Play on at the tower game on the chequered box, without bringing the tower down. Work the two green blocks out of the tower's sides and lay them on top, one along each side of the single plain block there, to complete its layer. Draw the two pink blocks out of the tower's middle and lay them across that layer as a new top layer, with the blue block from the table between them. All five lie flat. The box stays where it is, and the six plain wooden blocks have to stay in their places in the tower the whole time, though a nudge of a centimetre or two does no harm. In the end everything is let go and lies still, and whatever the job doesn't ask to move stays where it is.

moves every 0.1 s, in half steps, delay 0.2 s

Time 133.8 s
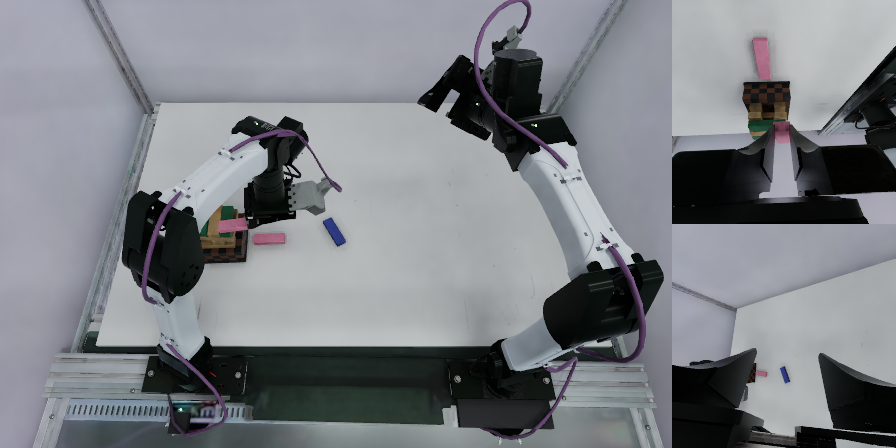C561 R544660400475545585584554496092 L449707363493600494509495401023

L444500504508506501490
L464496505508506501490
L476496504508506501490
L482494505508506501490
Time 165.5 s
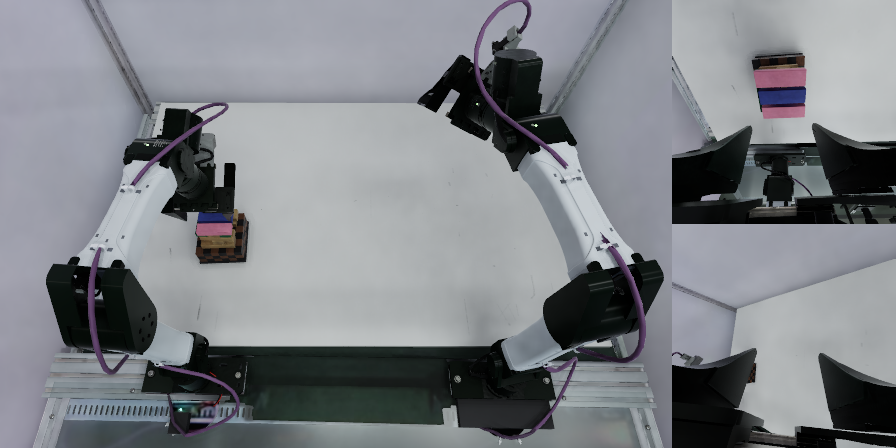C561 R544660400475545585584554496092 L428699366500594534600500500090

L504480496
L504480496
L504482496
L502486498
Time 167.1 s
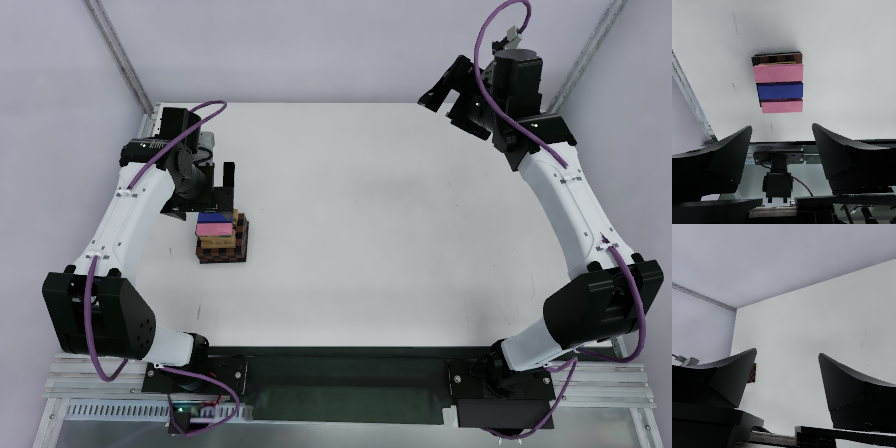C561 R544660400475545585584554496092 L428697365500593536600500500090

hold
hold
hold
hold
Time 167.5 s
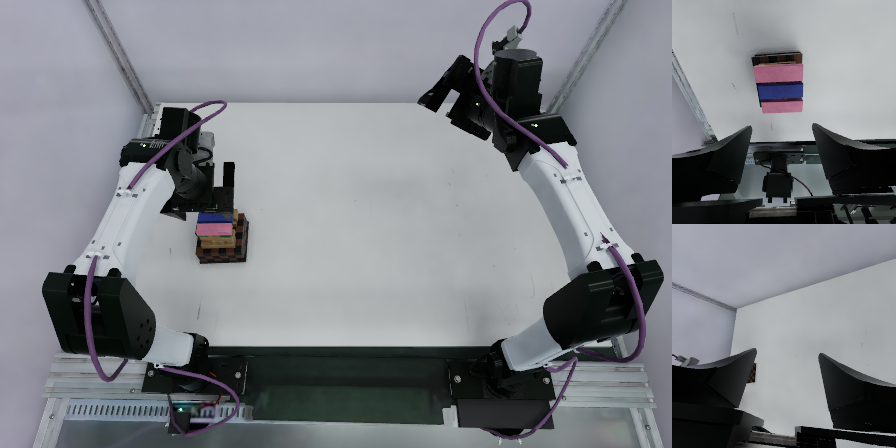C561 R544660400475545585584554496092 L428697365500593536600500500090

hold
hold
hold
hold
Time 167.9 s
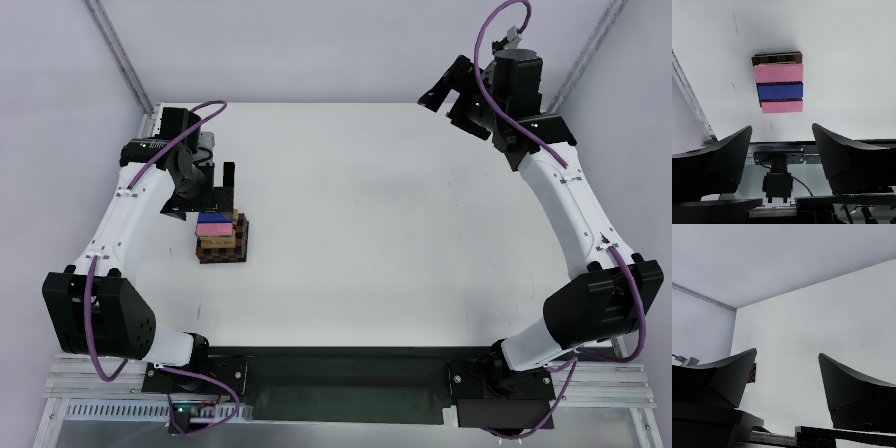C561 R544660400475545585584554496092 L428697365500593536600500500090

done
